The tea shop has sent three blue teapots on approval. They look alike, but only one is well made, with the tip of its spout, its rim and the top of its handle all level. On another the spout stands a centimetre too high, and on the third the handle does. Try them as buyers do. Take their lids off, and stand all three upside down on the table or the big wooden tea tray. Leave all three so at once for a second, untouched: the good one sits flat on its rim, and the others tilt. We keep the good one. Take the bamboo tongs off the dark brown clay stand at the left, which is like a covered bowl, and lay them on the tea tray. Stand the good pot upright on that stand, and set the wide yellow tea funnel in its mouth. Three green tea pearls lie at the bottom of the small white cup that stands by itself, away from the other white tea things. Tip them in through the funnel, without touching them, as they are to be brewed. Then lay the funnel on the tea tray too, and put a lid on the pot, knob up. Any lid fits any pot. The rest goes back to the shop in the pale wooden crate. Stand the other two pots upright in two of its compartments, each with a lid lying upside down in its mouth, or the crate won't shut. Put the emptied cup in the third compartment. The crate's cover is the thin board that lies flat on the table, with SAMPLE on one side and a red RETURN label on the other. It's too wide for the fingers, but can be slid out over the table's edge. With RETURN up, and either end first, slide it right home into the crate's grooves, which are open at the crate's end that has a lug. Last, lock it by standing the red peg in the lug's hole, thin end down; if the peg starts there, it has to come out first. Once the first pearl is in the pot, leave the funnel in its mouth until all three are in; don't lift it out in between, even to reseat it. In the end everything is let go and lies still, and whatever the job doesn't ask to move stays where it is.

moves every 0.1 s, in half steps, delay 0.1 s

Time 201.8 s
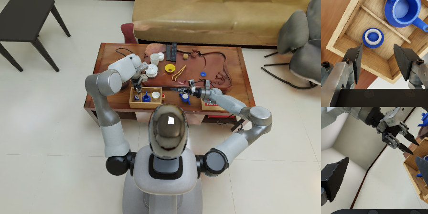C562 R516743410401485506491581557085e629710337 L458772421496600496556499417041e441647350

L492498502
L494498500e510496498
L496500500e512498499
L496500498
L496500498
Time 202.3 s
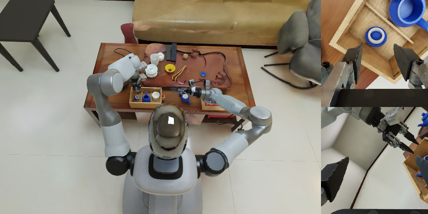C562 R516743410401485506491581557085e629710337 L457772421496600497558500419041e443646349

L496500498
hold
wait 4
L498526500500504502500
L500548498500508502500
L502548492498508500500
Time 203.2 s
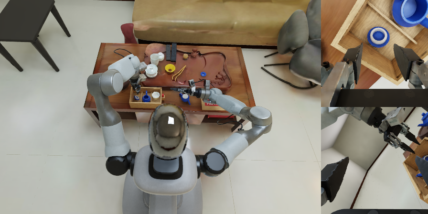C562 R516743410401485506491581557085e629710337 L456775422496600498557501418041e443647350

L502536496
L502532500e515510511
L504530498e517510511
L498524496
L498520498
